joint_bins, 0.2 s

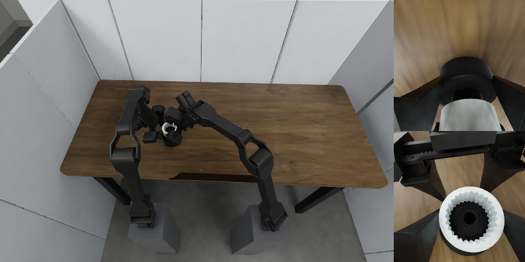R joints 43 119 104 -37 -23 -26, 350 167 86, 15 67 -73, 97 -23 -1, 64. L joints 3 110 94 -77 19 -81, 356 212 51, -1 -33 -94, 100 -9 2, 58. Camera -181 25 865, 56 3 -83, 2 -100 -2

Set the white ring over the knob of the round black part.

128 128 126 130 128 128 173 128 128 128 128 128 128 172
